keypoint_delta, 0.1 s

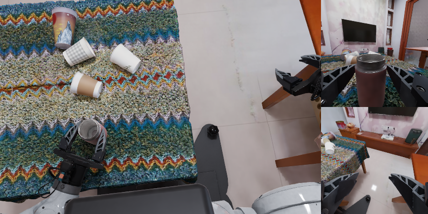R 365 663 304, -37 59 72, 88 -2 47, 79. L -206 755 145, 32 0 95, 95 0 -32, 66. Camera 835, 0 96 27, 100 0 0

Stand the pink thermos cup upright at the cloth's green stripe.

L500506500462500513538500487
